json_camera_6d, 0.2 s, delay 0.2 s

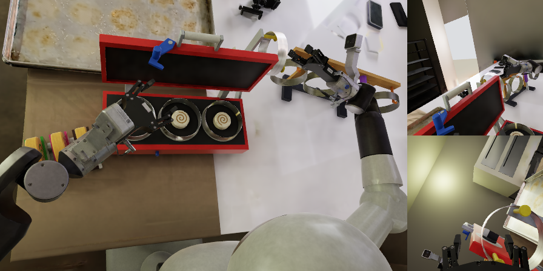R 273 -232 782, -82 -47 -31, -29 -13 95, 69. L -91 -76 574, 62 -59 52, 63 77 12, 63. Camera 864, 29 -31 -91
{"right": {"position": [0.273, -0.232, 0.782], "rotation": [0.489, -0.872, 0.032, -0.287, -0.126, 0.950], "gripper": 0.069}, "left": {"position": [-0.091, -0.076, 0.574], "rotation": [0.468, -0.250, -0.848, 0.629, 0.768, 0.121], "gripper": 0.063}}

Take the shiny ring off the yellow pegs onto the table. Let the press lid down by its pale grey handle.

{"right": {"position": [0.273, -0.232, 0.782], "rotation": [0.488, -0.872, 0.032, -0.288, -0.126, 0.949], "gripper": 0.069}, "left": {"position": [-0.103, -0.095, 0.557], "rotation": [0.465, -0.160, -0.871, 0.613, 0.768, 0.186], "gripper": 0.063}}
